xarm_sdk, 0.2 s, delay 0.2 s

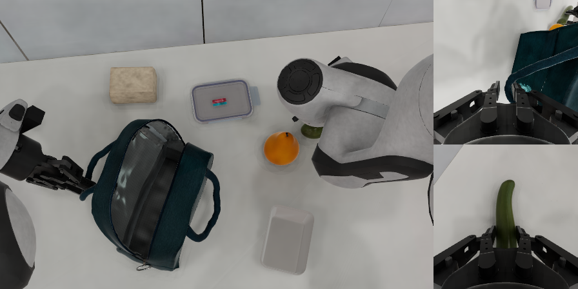R 502 -262 45, 19 -37 -91, -89 -45 -1, 37. L 400 241 80, -28 -65 -71, -11 -71 70, 24. Camera 99 20 1017, 35 -4 -93, -11 -99 0
right.set_servo_cartesian([502.3, -261.6, 44.8, -179.4, -24.7, -63.7])
right.set_gripper_position(371)
left.set_servo_cartesian([400.0, 240.9, 79.9, 135.3, 6.9, -15.9])
left.set_gripper_position(244)

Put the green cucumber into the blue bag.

right.set_servo_cartesian([470.0, -206.2, 179.0, -178.8, -20.1, -55.2])
right.set_gripper_position(1)
left.set_servo_cartesian([399.2, 240.8, 79.7, 135.2, 7.0, -15.9])
left.set_gripper_position(243)
